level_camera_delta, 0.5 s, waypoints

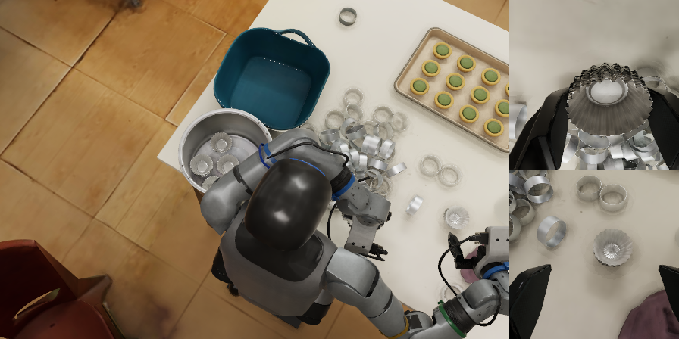R 457 1065 219, -5 62 78, 100 7 1, 82. L 230 1100 263, 3 99 10, -94 -1 33, 52. Camera 1183, 0 94 33, 100 0 0

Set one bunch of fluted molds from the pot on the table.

L499511493500489500460
